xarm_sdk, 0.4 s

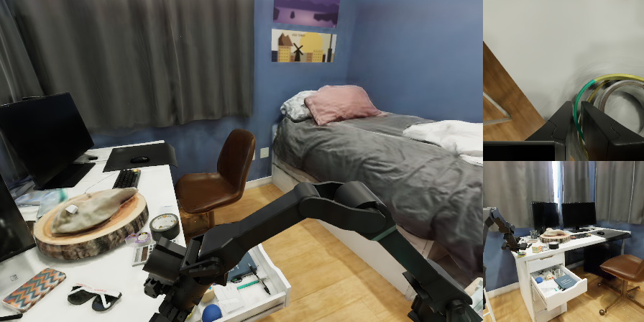R 484 -279 29, 38 -34 -86, -70 -72 -2, 6. Camera 474 79 537, -40 -83 -39, -90 44 -2
arm.set_servo_cartesian([483.8, -279.4, 29.0, -178.4, -30.7, -45.0])
arm.set_gripper_position(61)

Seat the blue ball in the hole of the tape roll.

arm.set_servo_cartesian([451.4, -277.2, 71.3, -179.1, -36.1, -35.5])
arm.set_gripper_position(459)
